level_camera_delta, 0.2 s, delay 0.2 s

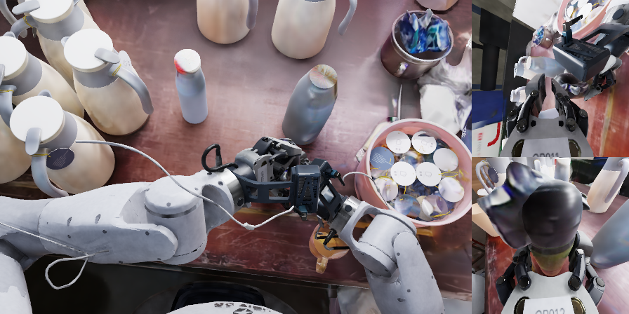R 97 738 249, -78 12 62, 62 0 78, 74. L 110 623 240, 73 40 56, 8 76 -64, 9. Camera 874, 3 94 34, 100 -3 0

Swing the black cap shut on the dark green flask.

R500500500500500500467 L492475499501502495499
